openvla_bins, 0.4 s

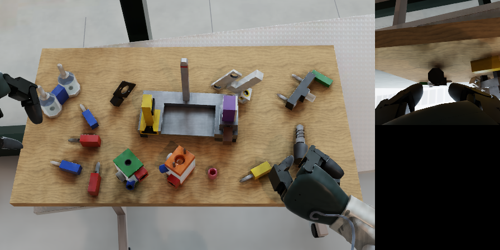R 198 65 722, 11 -45 89, -99 -12 6, 36, tips -27 55 124, -25 97 122, -53 37 50. L -240 9 630, 60 64 48, 38 -76 53, 40, tips 20 56 120, 22 103 118, 49 35 46. Camera 803, -3 -46 -89

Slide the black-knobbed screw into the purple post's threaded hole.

129 125 134 128 128 129 111 128 128 128 128 128 128 128 128 128 128 128 128 128 128 128 123 128 128 128 128 128 128 128 128 128
